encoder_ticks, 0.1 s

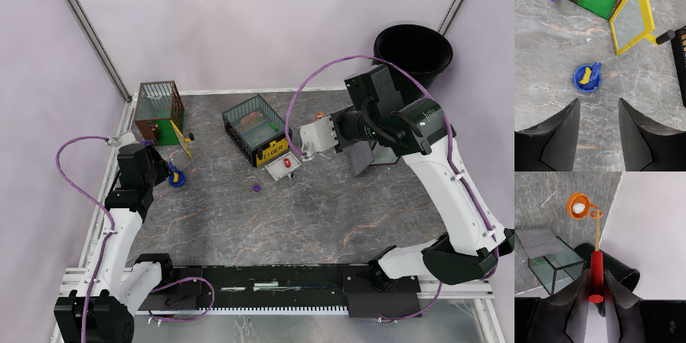R joints 33 79 107 -76 1 -82, 283 -166 381, 58 36 -73, 68 29 68, 14. L joints 0 51 38 -20 -10 -26, 292 321 182, 82 18 -54, 38 -88 28, 38. Camera -176 1 949, 50 4 -86, 0 -100 -4
2422,2947,3263,1185,2055,1109,14,2050,2626,2479,1817,1933,1749,38

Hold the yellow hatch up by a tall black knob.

2341,2921,3312,1133,2020,1061,0,1956,2654,2496,1803,1822,1695,38
